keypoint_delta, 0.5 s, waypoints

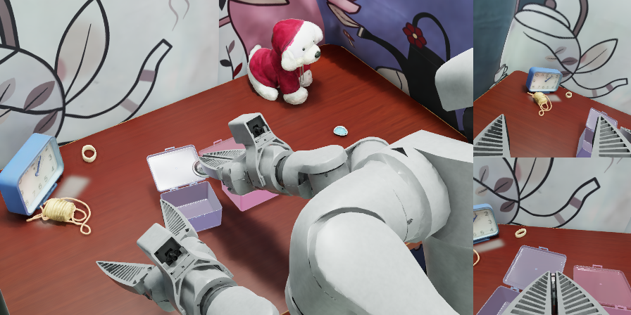R -57 908 977, -58 50 64, 74 0 67, 4. L -154 823 716, -54 35 76, 69 -33 64, 119. Base. Camera 1004, 0 68 74, 100 0 0

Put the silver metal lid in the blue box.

R482505461500510490492510486 L500500500 B499500500
